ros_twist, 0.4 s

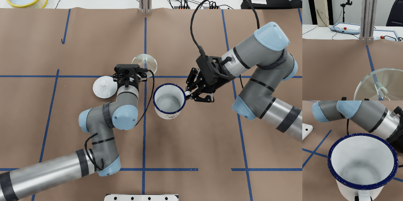R 443 -156 151, -21 61 -77, 94 33 0, 15. L 615 45 56, 87 0 -49, 0 -100 -1, 27. Camera 189 -29 785, 35 -1 -94, -1 -100 1

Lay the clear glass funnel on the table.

right_twist: {linear: {x: 0.000, y: 0.000, z: 0.000}, angular: {x: 0.00, y: 0.00, z: 0.00}}
right_gripper: {position: 0.000}
left_twist: {linear: {x: -0.033, y: 0.001, z: 0.018}, angular: {x: 0.00, y: 0.01, z: 0.00}}
left_gripper: {position: 0.031}
